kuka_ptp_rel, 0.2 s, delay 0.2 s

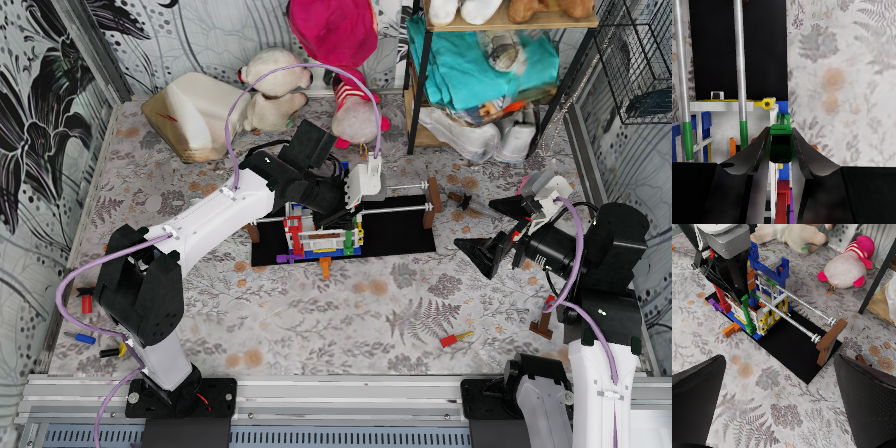R joints -12 35 43 -24 -58 -13, 217 -208 291, 67 73 -15, 74 -68 0, 89. L joints -37 101 83 -38 33 41, 296 -8 157, 5 -70 -72, -100 -4 -3, 16. Camera -157 -10 963, 49 3 -87, 1 -100 -3

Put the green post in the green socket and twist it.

R: GRIP(90.0)
L: PTP_REL {A1 0.02, A2 0.03, A3 0.19, A4 -0.20, A5 0.03, A6 0.00}
L: GRIP(0.0)
